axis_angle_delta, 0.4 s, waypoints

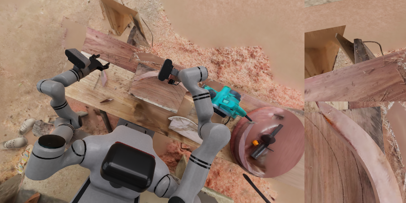R 413 -59 95, -1 16 -99, 100 0 -1, 32. L 341 328 126, 57 -15 -81, -29 -96 -3, 64. Camera 313 14 908, -9 -4 -99, 39 -92 0

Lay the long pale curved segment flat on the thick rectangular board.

right position: 0.0 0.3 0.0; rotation: 0.61 -0.53 0.59 0.3; gripper: 0.0
